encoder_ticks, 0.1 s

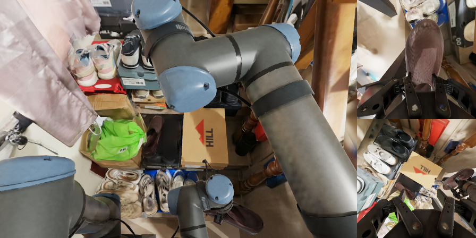R joints 110 -88 75 -84 -103 79, 468 1 901, 18 -18 -97, -86 -50 -6, 78. L joints 13 -84 135 -151 -98 -149, 191 -158 516, -9 -20 -98, 94 -34 -2, 47. Camera 129 4 1355, 50 4 -87, 4 -100 -2
3303,1050,2906,1093,875,2948,78,2193,1097,3581,331,937,352,47

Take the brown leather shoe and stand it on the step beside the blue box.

3303,1050,2906,1093,875,2948,78,2201,1179,3531,327,929,431,7
